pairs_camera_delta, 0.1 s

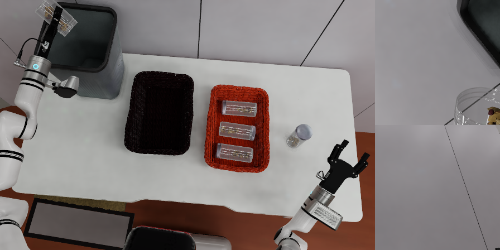R 471 73 901, 53 -84 -15, 85 53 1, 62. L -371 -303 894, 18 -95 27, -58 12 80, 59. Camera 1110, 0 -33 -94

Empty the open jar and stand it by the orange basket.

L: position x=+0 y=+0 z=-1 rotation rx=+3.9 ry=-20.6 rz=+5.7 grip=-17
